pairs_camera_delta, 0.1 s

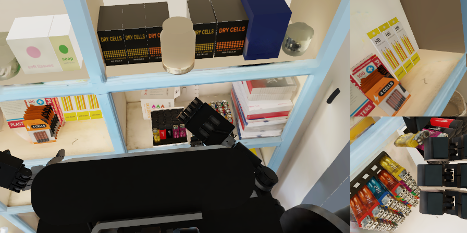R 62 56 1040, 7 22 97, 17 96 -23, 9, tips -111 -72 126, -92 -89 117, -64 -102 117, -42 -121 111. L -487 121 944, -5 -51 86, 100 -8 1, 114, tips -112 41 144, -161 174 130, -136 196 129, -109 216 122. Camera 950, -2 -63 -78

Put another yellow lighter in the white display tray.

R: position x=-49 y=+2 z=+2 rotation rx=-2.1 ry=-0.2 rz=-0.3 grip=-1 thumb thumb_x=+0 thumb_y=+0 thumb_z=+0 index index_x=+0 index_y=+0 index_z=+0 middle middle_x=+0 middle_y=+0 middle_z=+0 ring ring_x=+0 ring_y=+0 ring_z=+0 | L: position x=+0 y=+0 z=+0 rotation rx=-0.1 ry=+0.0 rz=+0.0 thumb thumb_x=+0 thumb_y=+0 thumb_z=+0 index index_x=+0 index_y=+0 index_z=+0 middle middle_x=+0 middle_y=+0 middle_z=+0 ring ring_x=+1 ring_y=-1 ring_z=+0
